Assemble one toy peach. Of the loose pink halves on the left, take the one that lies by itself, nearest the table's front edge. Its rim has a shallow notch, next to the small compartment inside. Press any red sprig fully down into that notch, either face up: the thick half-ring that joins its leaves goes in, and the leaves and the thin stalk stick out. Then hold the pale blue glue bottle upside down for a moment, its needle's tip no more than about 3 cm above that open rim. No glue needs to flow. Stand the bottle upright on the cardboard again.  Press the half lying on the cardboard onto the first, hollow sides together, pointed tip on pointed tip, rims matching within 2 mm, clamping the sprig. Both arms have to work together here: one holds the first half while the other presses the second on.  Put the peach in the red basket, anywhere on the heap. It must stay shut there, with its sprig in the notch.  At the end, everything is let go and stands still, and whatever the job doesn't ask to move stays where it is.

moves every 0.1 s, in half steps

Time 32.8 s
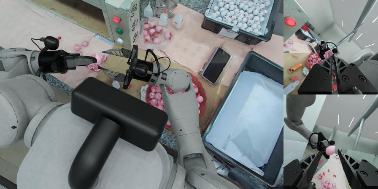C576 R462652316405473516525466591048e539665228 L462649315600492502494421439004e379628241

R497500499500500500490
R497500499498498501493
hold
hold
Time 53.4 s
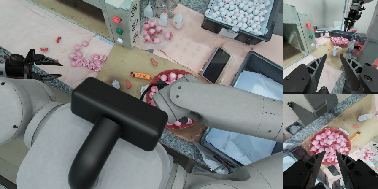C576 R521675284506599516447489584036e591595249 L424677317596527505507493401044e368611252

hold
hold
hold
hold
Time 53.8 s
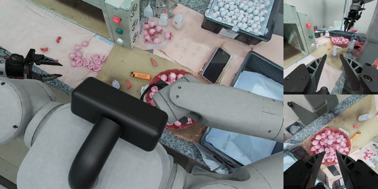C576 R521675284506599516447489584036e591595249 L424677317596527505507493401044e368611252

done
